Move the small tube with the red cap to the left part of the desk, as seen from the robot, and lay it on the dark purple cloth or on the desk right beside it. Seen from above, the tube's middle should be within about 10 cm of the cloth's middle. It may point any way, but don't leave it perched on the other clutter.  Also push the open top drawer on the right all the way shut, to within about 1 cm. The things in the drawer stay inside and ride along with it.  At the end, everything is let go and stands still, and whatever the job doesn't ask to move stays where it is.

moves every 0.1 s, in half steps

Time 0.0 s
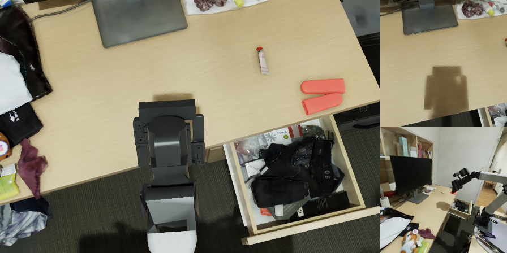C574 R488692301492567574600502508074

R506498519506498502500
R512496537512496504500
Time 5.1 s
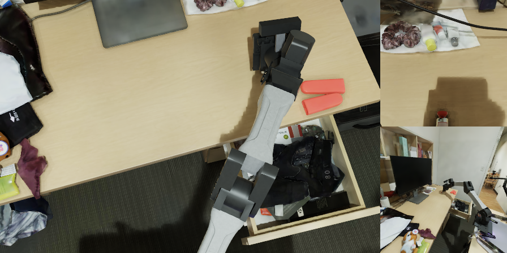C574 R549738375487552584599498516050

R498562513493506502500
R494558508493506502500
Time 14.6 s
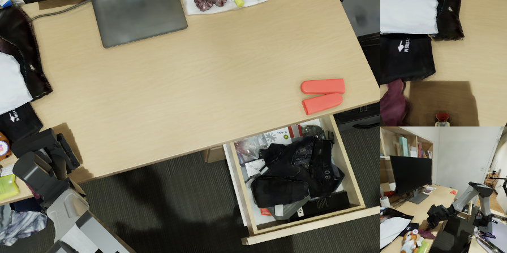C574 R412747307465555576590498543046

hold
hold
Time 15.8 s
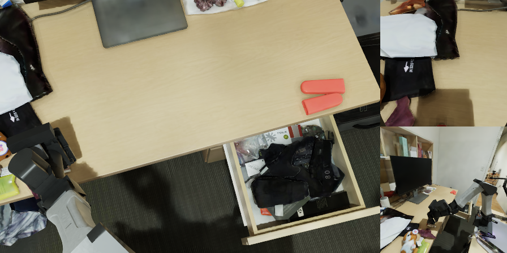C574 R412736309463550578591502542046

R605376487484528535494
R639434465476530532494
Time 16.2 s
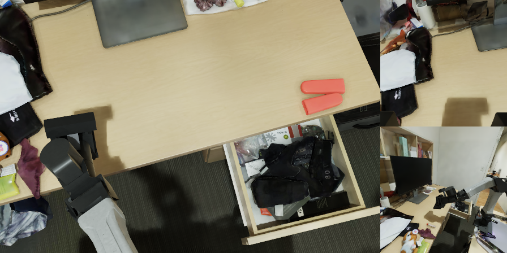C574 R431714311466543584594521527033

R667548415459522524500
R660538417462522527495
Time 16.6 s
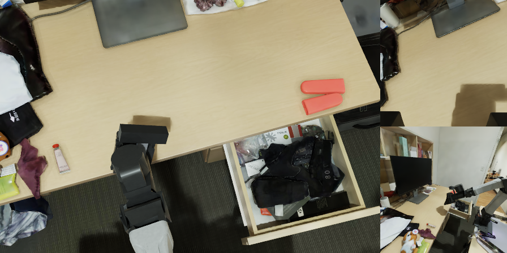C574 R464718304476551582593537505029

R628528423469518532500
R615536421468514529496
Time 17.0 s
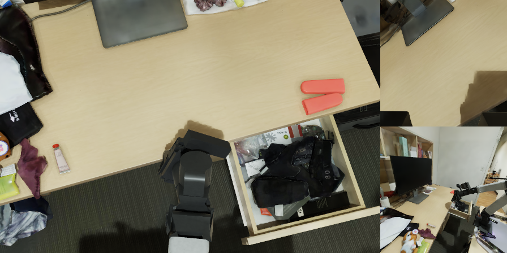C574 R489719300482556581586549486023

R595536421475510526500
R592536421475510526500
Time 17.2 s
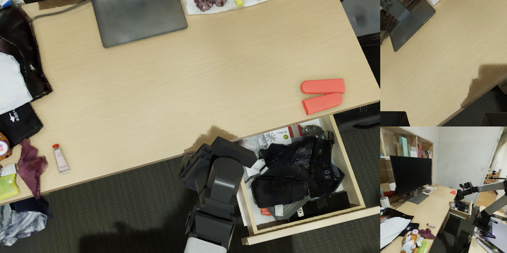C574 R498719297484557581583552480023

R591538423475510526500
R595542424474512528495
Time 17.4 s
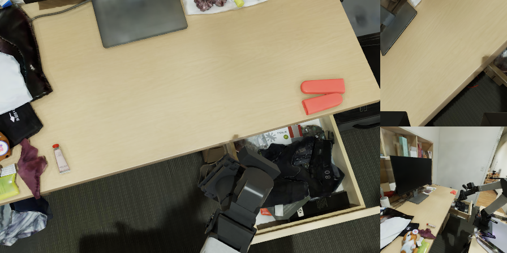C574 R511724291487562578577556469021

R603534430477516528495
R612534427480518527494
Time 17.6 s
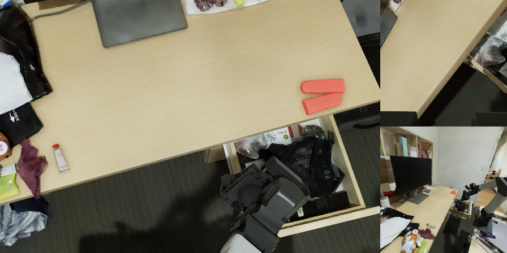C574 R523727286490565575570558459016

R617538425480518527500
R617544418478518529494
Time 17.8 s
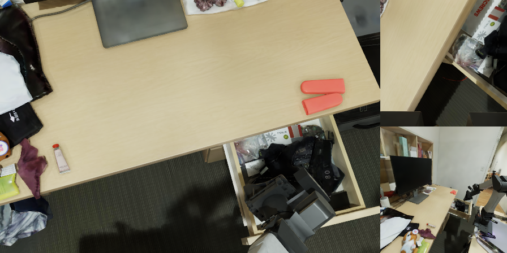C574 R536730281492568573562560450012

R614548415478518529500
R609548415478520529500
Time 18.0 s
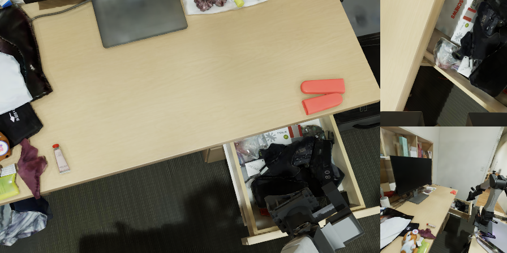C574 R549735275493572569554561442010

R605548417478520529500
R601546419479520532500
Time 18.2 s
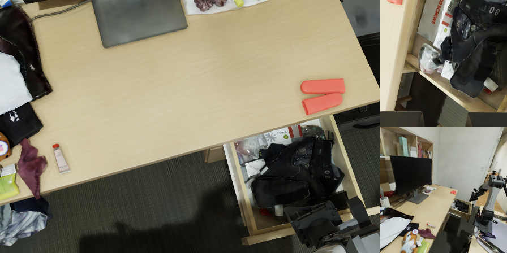C574 R558738270494573568548562437010

R600544420477520530500
R593548423477520530496
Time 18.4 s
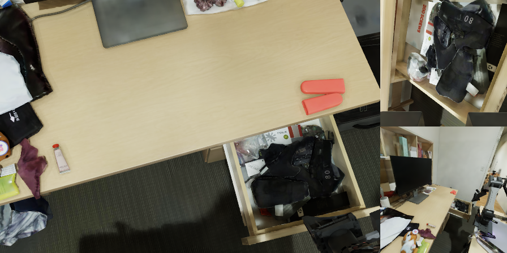C574 R572743264494575565538562432008

R587552425476522529500
R574570438478520526495
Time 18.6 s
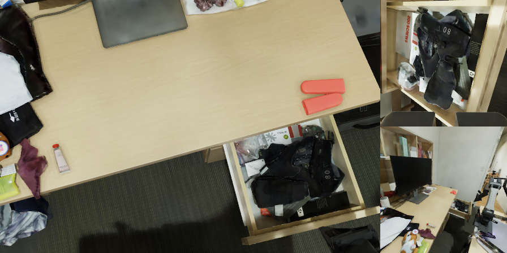C574 R583748259495577563531561427000

R566586449480518523500
R547606468485512514500
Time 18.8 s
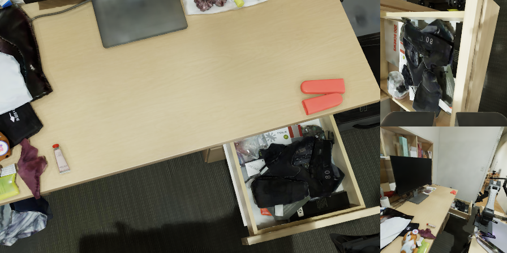C574 R590756256495579562526560425000

R534618481490508507500
R514622491492506504500
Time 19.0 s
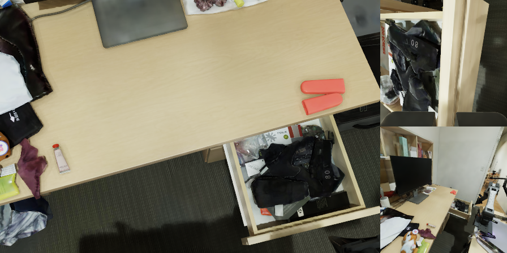C574 R591763255494579561524560424000

R513622500494504498500
R507618500494504498500
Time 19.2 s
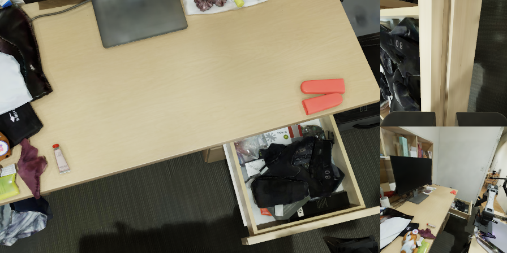C574 R591773255492579561523561424000

R503616502493504500500
R496602505493504502500
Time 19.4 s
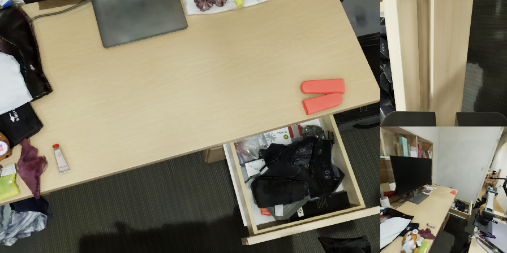C574 R591782255492579561522561424000

R492588504492502504500
R490558503492502504500
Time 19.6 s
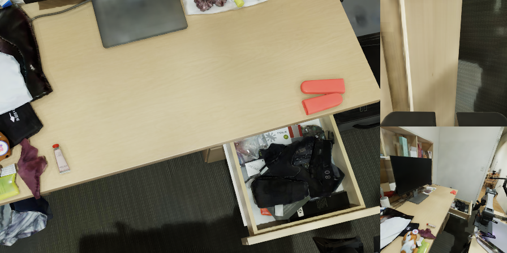C574 R589790254491579560521561423000

R493538502492502504500
R496518502492502504500
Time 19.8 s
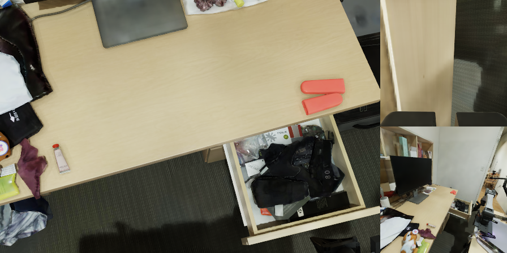C574 R589794254490579560520561423000

R499510502493502502500
R496506502492502504500
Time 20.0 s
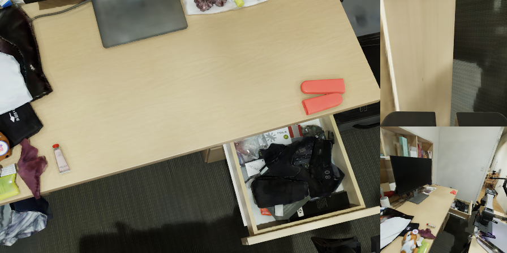C574 R589794254491579560520561423000

R493506502492502504500
R492506501492502504500
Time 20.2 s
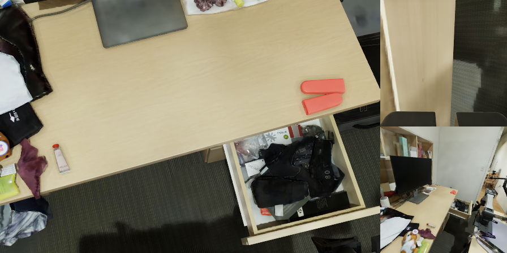C574 R590794254491579560520561423000

R492506501492502504500
R492506501492500504500
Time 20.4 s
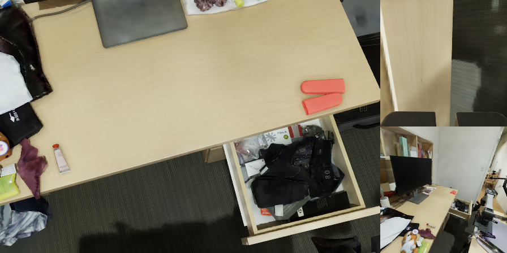C574 R590795254491580559519560422000

R492504501
R493504500
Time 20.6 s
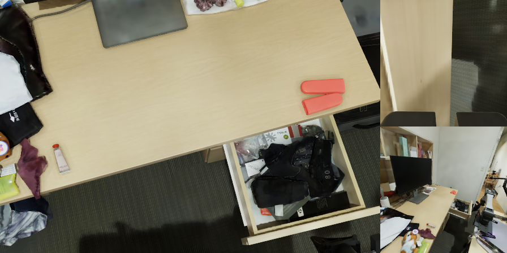C574 R589795255491581558519559421000

R496502499
R497500498
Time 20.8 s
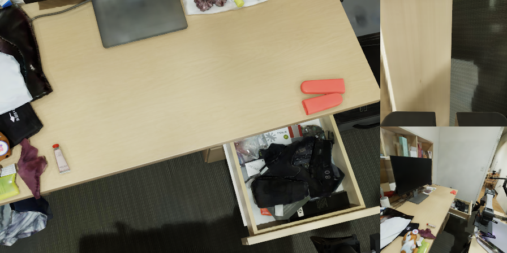C574 R589795255490581557519558421000

R497500498
hold
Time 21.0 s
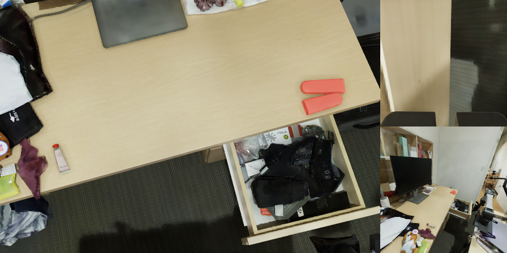C574 R589795255490582557519558421000

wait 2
R496498512
R493498522
R490498537
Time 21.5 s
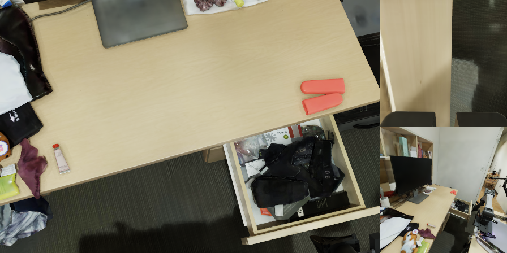C574 R589795256490582557519558421000

R484498548
R485500556503502500500
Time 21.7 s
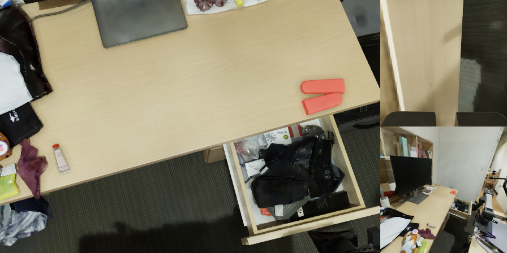C574 R587795259489582556519558420000

R487500558506502499500
R484498571510504500500
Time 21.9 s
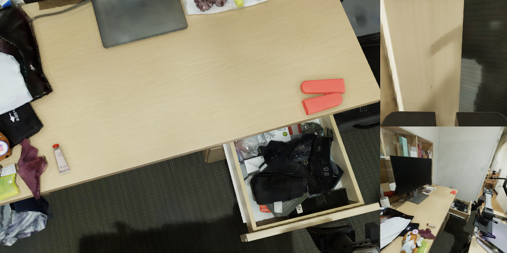C574 R587796263488582556518557420000

R481494586514504498500
R476494605518504499500
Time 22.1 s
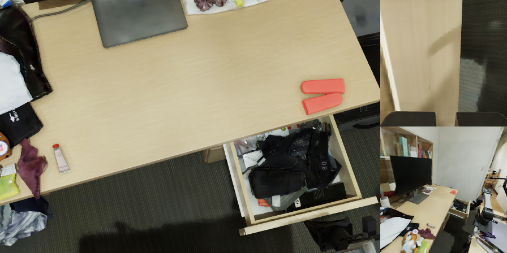C574 R585797268489582556518557420000

R474490621520504500500
R476484635524504501500
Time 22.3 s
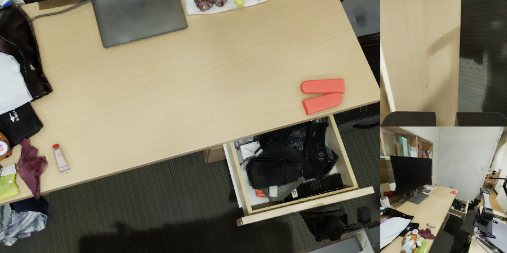C574 R583797275489581557517558420000

R476484642527506500500
R473484645530508503500
